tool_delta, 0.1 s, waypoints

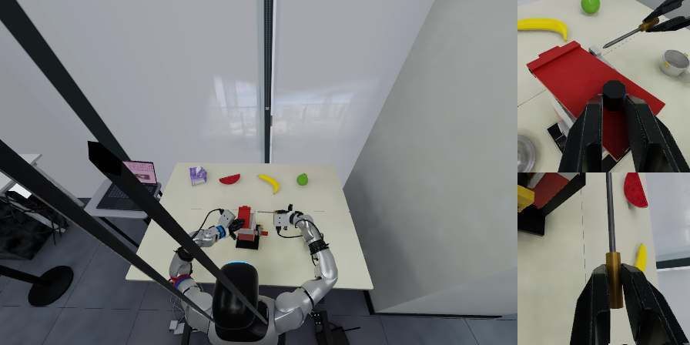R 67 815 473, -60 54 59, 6 -71 70, 11. L -97 786 412, 68 43 60, 69 -11 -71, 16. Camera 1005, -2 74 67, 100 3 0

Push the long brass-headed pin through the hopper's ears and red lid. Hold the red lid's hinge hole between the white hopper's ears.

R499498501500500502489 L503511500492499505484
